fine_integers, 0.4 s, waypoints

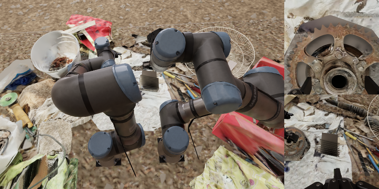R 260 -102 426, 48 -1 -88, 0 -100 1, 0. L 459 157 90, -1 0 -100, -19 -98 0, 88. Camera -188 -23 984, 50 -1 -87, -6 -100 -2
26007,-10206,42559,30347,-14,7672,23,45860,15661,9033,31260,-3063,-80,8760

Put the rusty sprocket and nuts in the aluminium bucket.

26008,-10205,42562,30348,-15,7673,0,45861,15661,8654,31255,-3092,-82,4721
